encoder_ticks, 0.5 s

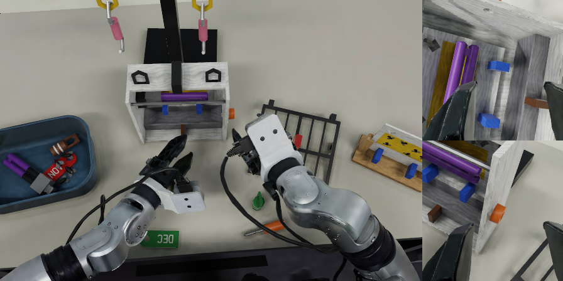R joints -31 -35 13 -36 60 64 -32, 338 -75 150, 86 33 -39, 42 -89 18, 44. L joints -34 50 -59 -17 16 23 8, 332 32 87, 80 -55 -24, -38 -14 -92, 41. Camera 64 3 709, 41 -2 -91, -6 -100 0
1694,1647,2191,1639,2728,2774,1686,44,1656,2616,1379,1855,2234,2309,2135,41

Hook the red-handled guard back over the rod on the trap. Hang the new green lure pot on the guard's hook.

1788,1406,2174,1753,2592,2565,2120,44,1673,2588,1409,1765,2116,2382,2052,42
